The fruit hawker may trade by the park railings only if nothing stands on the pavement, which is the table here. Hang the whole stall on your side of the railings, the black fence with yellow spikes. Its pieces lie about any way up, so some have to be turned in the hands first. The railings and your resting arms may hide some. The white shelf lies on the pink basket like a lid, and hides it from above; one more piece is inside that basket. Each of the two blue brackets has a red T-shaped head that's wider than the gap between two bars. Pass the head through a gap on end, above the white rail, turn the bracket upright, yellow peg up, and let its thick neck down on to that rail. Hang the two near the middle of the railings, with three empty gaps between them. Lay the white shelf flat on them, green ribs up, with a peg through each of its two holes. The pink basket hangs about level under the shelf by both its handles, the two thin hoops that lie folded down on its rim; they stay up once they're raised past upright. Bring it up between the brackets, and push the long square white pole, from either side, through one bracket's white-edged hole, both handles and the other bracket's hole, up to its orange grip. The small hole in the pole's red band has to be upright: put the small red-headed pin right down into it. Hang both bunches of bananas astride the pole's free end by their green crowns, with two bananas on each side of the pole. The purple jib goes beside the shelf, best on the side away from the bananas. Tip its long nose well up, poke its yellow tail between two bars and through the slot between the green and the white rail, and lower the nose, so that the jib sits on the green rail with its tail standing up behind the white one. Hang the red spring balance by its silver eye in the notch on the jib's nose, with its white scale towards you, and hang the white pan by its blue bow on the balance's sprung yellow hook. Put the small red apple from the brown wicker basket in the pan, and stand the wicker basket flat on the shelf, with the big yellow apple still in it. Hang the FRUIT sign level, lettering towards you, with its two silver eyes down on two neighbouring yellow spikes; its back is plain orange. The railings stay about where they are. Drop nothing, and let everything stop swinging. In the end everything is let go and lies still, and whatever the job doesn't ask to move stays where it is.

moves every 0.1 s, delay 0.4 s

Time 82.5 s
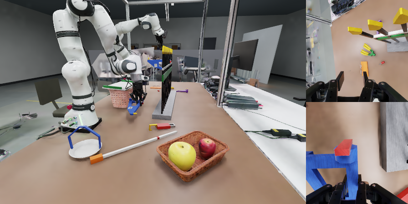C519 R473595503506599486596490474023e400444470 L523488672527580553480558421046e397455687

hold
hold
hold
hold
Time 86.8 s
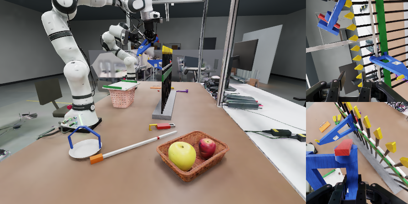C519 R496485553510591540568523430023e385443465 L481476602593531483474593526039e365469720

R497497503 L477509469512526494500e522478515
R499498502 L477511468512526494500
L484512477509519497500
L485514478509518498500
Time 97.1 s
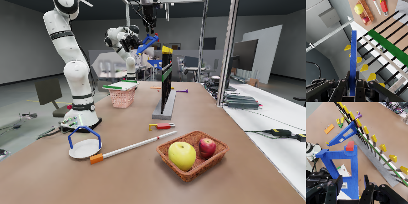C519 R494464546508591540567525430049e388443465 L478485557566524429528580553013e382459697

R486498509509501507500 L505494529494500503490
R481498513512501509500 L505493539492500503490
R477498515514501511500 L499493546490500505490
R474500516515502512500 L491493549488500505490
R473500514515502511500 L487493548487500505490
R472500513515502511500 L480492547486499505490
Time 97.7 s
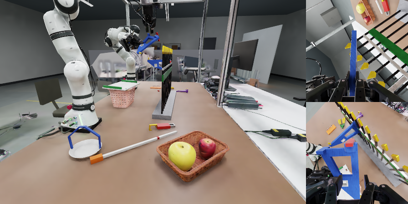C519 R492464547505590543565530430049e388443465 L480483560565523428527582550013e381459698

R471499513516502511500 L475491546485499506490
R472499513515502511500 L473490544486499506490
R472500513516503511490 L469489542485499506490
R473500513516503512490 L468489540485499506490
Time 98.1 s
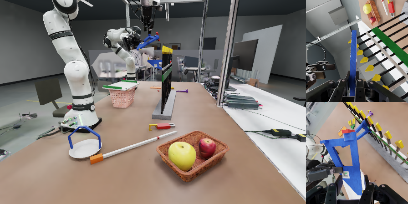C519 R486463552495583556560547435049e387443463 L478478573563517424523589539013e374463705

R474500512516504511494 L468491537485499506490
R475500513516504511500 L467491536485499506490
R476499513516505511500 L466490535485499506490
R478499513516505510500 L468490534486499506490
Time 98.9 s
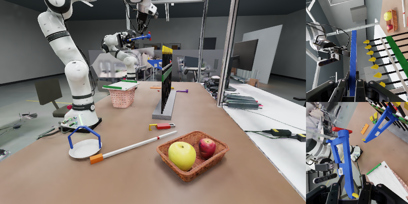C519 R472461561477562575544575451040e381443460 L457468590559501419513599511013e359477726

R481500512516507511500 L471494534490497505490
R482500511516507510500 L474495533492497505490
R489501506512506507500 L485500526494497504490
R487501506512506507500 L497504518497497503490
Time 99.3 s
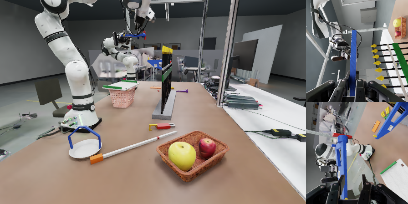C519 R465459566472549583534586462040e377444458 L445463597558494419508600498013e356486740

R487500507513507508500 L506508511499497503490
R486501509514507508500 L511509506500497503490
R491503505511506506500 L511509504501497503490
R493504503510506505500 L510509503501497502490
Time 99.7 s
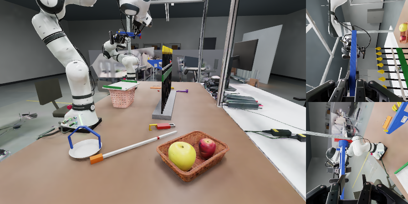C519 R460458569469536588525592471040e374444456 L436459604558489419506599491013e355493750

R495503503509506504500 L508508502
R496503503509506504500 L504506501
R496504503508506503500 L501504500
R496504502508506503500 L498503499
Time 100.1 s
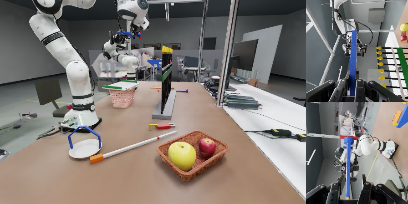C519 R456457572467526591517596479040e372445454 L437460605560489420505599490013e355495752

R497504502508507503500 L497502499
R498504502508507503500 L498501499
R500506500506506501500
R502507498504506500500
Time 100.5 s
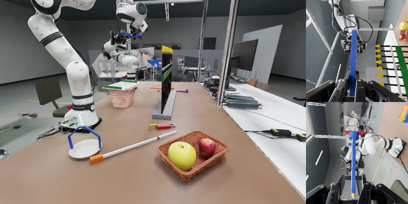C519 R452457574466517593510598485040e370446453 L439461605561490421503599490013e355495752

R505506498503506499500
R506505498502506499500
R506505498502506499500
R506506498502506499500
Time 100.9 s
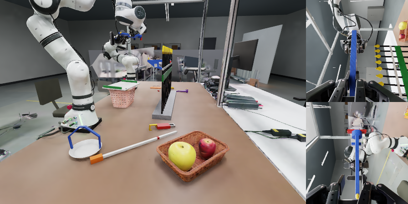C519 R450456575466512593507599490040e369446452 L439462605561490421504600491013e355495752

R504506498502505499500
R501504498501503499500
R500502499
hold
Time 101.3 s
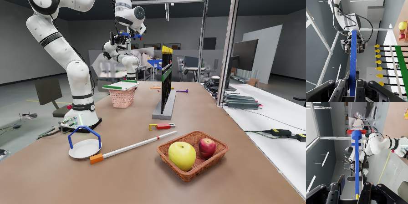C519 R451457575469511594507599491040e368446451 L439462605561490421504600491013e355495752

hold
R502500500
R502500500
R502500500
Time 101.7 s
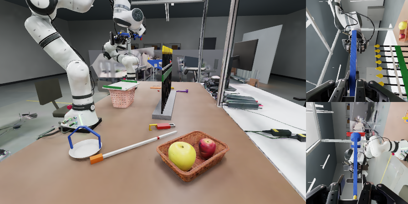C519 R451458574471510595508599491040e366447450 L439462605561490421504600491013e355495752

hold
hold
hold
hold
R497502515501499502500
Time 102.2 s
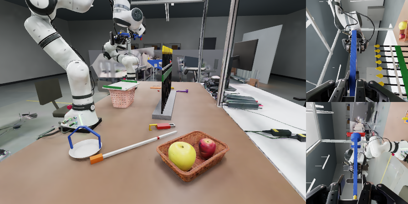C519 R452458574472511595508599491040e366447450 L439462605561490421504600491013e355495752

R494504530501498504500
R494505531501499504500
R495506536500499503500
R496503535
R497499531
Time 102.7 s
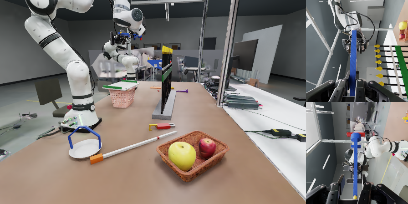C519 R450458577471509595506599492040e366447451 L439462605561490421504600491013e355495752

R496498529
R497497525
R498497523501500501500
R498497520
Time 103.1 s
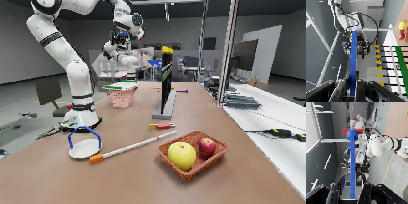C519 R448461585470509595504600492040e368446454 L439462605561490421504600491013e355495752

R500497516
R500497514
R500496514
R499496514
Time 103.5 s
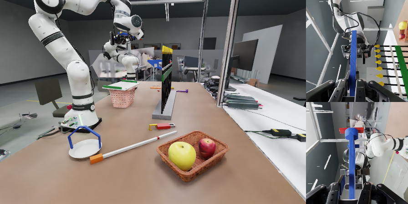C519 R446461591470508595503600492040e371445455 L439462605561490421504600491013e355495752

R499496515
R499496514
R500496511
R501496509
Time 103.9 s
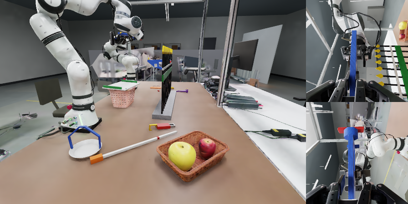C519 R446462594470508595502600492040e372445456 L439462605561490421504600491013e355495752

R502496507
R502496506
R501496506500500499460
R501496506500500499460
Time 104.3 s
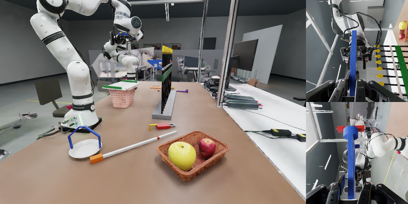C519 R445462596470508595502600492040e372445457 L439462605561490421504600491013e355495752

R501497505500500499463
R501498503500500500474
R501499501500500500484
R501501500500500500487
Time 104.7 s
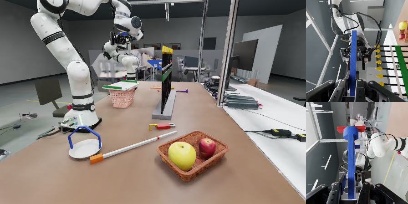C519 R445461597470508595503600492026e373445457 L439462605561490421504600491013e355495752

R501501500500500500487
R501501500500500500487
hold
hold
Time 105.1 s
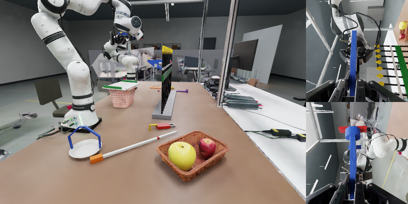C519 R445461597470508595503600493013e373444457 L439462605561490421504599491013e355495752

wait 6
L499500500500500500526
L499500500500500500526
L499500500500500500526
R498499499 L500500500500500500517
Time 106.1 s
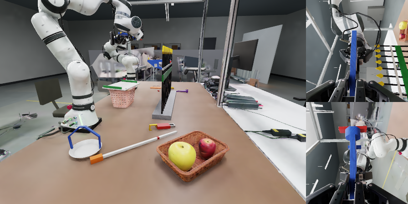C519 R445461598470508595503600493013e374444457 L439462605561490421504600491013e355495752

R497497498 L500501500501500500508
R496495498
R496496498
R497496498
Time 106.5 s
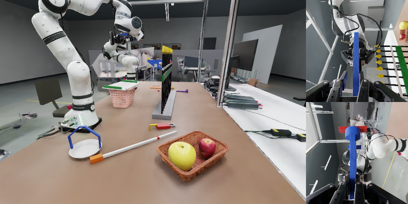C519 R446462598470508595503600492013e374444457 L438461605561490421504599491040e355495752

R497498497
R497499498
R498500498
R498501498
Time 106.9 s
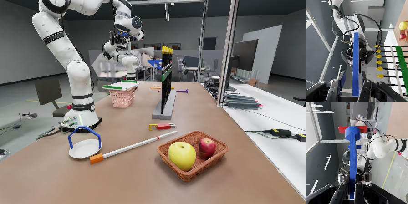C519 R446461598470508595503600493013e374444457 L438461605561490421504599491040e355495752

R499501498 L497502506
R499502498 L493503511
R499502498 L484504522
R499502498 L480505529
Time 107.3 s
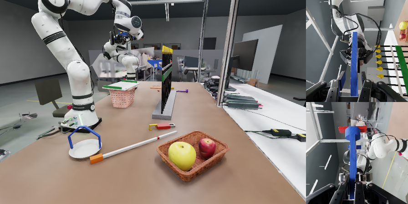C519 R446460598470508595504600493013e374444457 L438461605561490421505599491040e356495753

R499502498 L479506534
R499501498 L487505528
L491505526
L496504523
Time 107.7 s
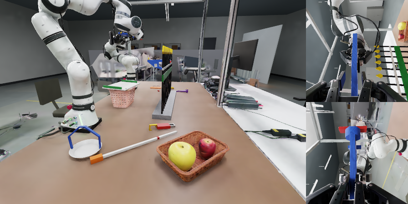C519 R446460598470508595504600493013e374444457 L435461607561491421503600492040e358496757

L497504520
L497503519
L497503517e515512521
L498503516e515510520
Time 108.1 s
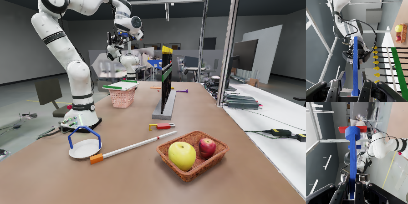C519 R445461598470508595503600493013e374444457 L429462614560492420503600492040e364501770

L498503514
L498503513
L498503512
L500503510497499501500
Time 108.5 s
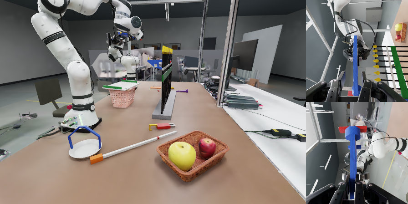C519 R445461597470508595503600493013e374444457 L427463618560492421505600493040e368504776

L502502508497499501500e506507508
L504502506497499501500e504505505
L504502505
L504503504
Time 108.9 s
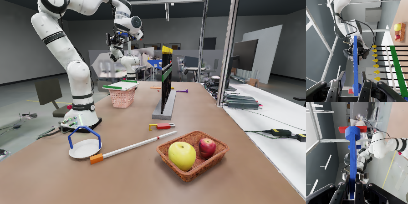C519 R445461597470508595503600493013e374444457 L425463620560492420504600494040e371504780

L503503504
L503503503
L502501503
L501500503
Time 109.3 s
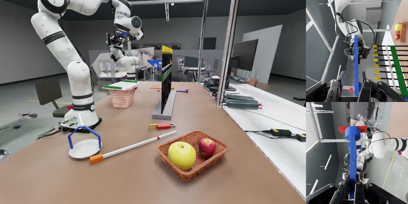C519 R445461597470508595503600493013e374444457 L425463621560492421504600493040e372505781

hold
hold
hold
hold
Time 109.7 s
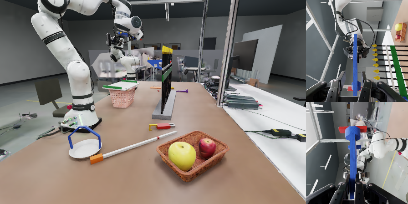C519 R445461597470508595503600493013e374444457 L426464622561491421503600491040e373505781

hold
hold
R499502488 L508488502503498500500
R497504474 L515475504506496501500
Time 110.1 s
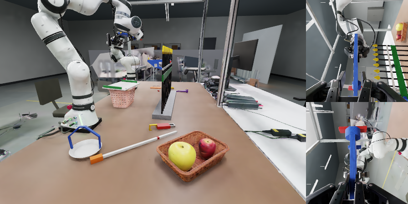C519 R445461597470508595503600493013e373444457 L426463622561491421503600491040e373506782

R496505462 L520464506508495501500
R496504468 L512471501508498501500
R489505470 L515472496510498502500e526453501
R482506472 L520473494513497503500e528447499
R478509470 L526469494514496504500
R483506476 L518476491512498503500
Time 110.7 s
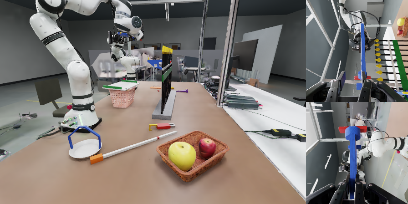C519 R446462590469508595503600493013e371445454 L431455627565493424503600493040e376502783

R479507478500503500490 L522477489513498504500
R474508479500505500490 L527478488515498504500
R469511478501506500490 L533474490516497505500
R475508483501505500490 L524480488513499505500
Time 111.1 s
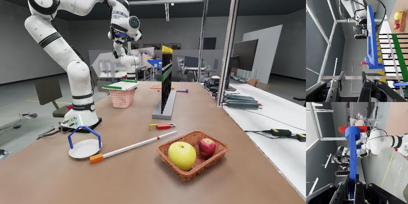C519 R441464583469508595503600493013e364448450 L439448629569501427499600501040e382494784

R472509486502508500490 L526483485514500506500
R469510489502510500490 L530486484516500507500
R463513490502512500490 L537485484518500509500
R471510491502510500490 L527488484514501508500
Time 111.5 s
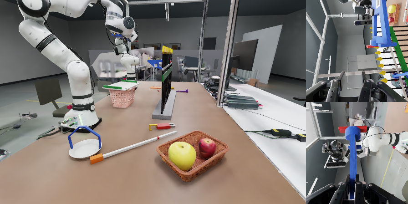C519 R434467577470509595503600492013e355453445 L448441631572511432496599511040e387484783

R470511491502512500490 L529491480515503509500
R470511491503514500490 L532494479516503510500
R465515493503516500490 L539495479517504511500
R473511493503513500490 L528495479513504509500
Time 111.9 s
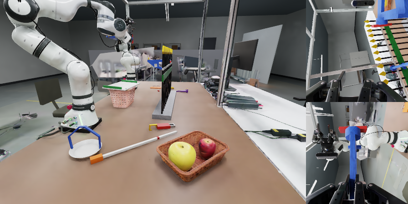C519 R425470575475509596503600492013e346460439 L457438631573521436490597521040e393476780

R477511491503515500490 L529498476513506509500
R483511492504517500490 L531501475513506510500
R482514494504519500490 L538503476514507511500
R487511494503515500490e490540475 L529501478511506509500
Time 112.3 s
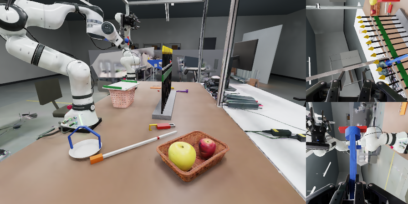C519 R414475574485508599502600492013e334474431 L469436630571537440481592533040e400466775

R495510492503515500490e493533480 L529503475510508509500
R503510492504516500490 L530506473510509510500
R507514494504518500490 L535508473511510511500
R507511496503515500490 L527506476508509509500
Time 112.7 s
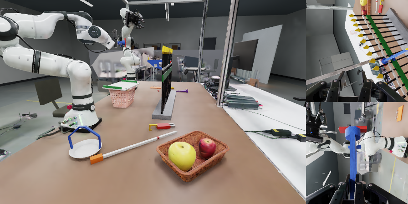C519 R408478574497507600501600493013e328486426 L479437627567547442475587542040e406460770

R516511494503515500490e496507501 L528507474507509508500
R526510492503515500490e495502507 L529509472507510508500
R533513492503517500490 L533512471507512509500
R528511495502514499490 L526508475505510507500
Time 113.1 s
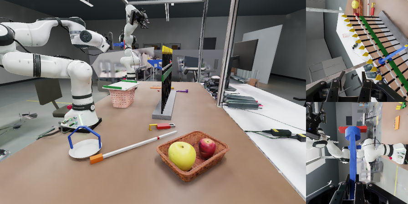C519 R407482573511505599501600495013e325494422 L489439624559557443470581550040e414454764

R534512495501513499490 L527510473504510507500
R541511494501513499490e490493527 L527512472503511506500
R548512492501514498490e489491533 L531514469502513507500
R538510494501511498490 L525509473501511505500
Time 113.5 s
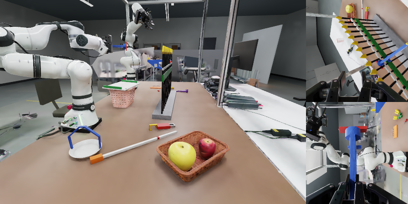C519 R412487572524502597499600498013e323497425 L500444619549566443467575557040e422450758

R539512495500510499490 L527510471499511504500
R541513496500508499490 L528510469498511503500
R546515496500508499490 L533513466497512504500
R537513497500506499490 L527509471497510502500
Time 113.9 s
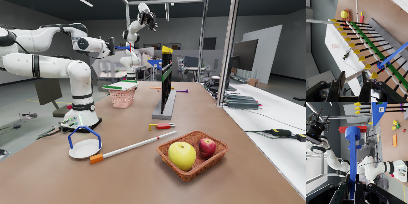C519 R421489570532501595499600499013e320497431 L507449616541570441466571562040e428448753

R539514497500506499490 L518502477498507500500
R540514497500505499490 L508494482498504499500
R545515496500505499490 L503490485498503499500
R550517495500505499490 L502490488498503499500
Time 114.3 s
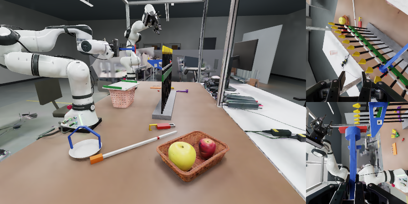C519 R434492568540500592499600500013e317495441 L516456610530572438468569565040e434446748

R552518495500505499490 L502492489498503499500
R542515497500504499490e514468539 L503495491
R542516498500504499490e520463538 L503497493
R542516499 L502499495
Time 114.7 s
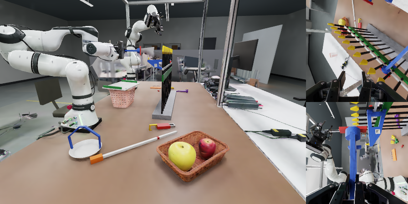C519 R445496567543500590499600500013e316492452 L518456608529572437470569565040e436445745

R546516499 L501499498
R539512499
R542512499
R543512501e544453531
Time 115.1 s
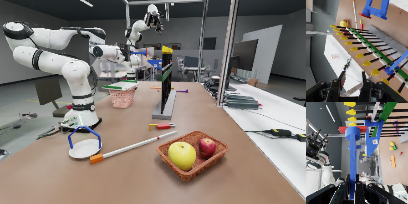C519 R456500565545500589500600500013e318486464 L518455606528571436471570565040e436445744

R544513502e550450529
R537510503
R535509503
R532507503
